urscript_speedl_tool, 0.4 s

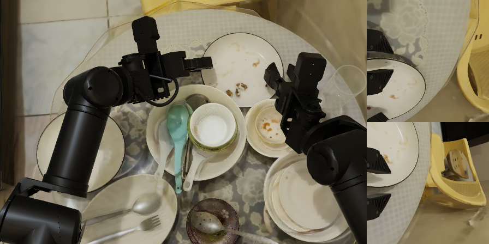R 240 909 427, -2 63 77, 99 9 -5, 36. L 47 911 441, 54 74 40, 82 -58 -4, 27. Camera 954, 0 95 31, 100 0 0

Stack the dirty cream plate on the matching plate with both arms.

speedl(in_tool([-0.002, 0.000, 0.002, -0.01, 0.00, 0.01]), a=5) # right
rq_move(255) # right
speedl(in_tool([-0.003, 0.001, 0.002, -0.01, -0.01, 0.00]), a=5) # left
rq_move(255) # left
